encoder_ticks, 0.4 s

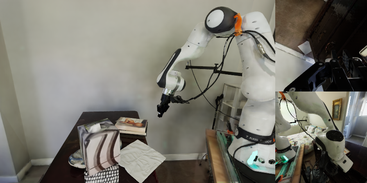R joints -36 24 6 -135 37 162 -39, 455 -255 68, 21 14 -97, 41 88 22, 17. Camera 294 672 513, 34 -90 -27, -93 -36 4
1635,2316,2113,516,2469,3890,1600,17

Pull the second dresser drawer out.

1461,2502,2236,666,2638,3886,1433,18
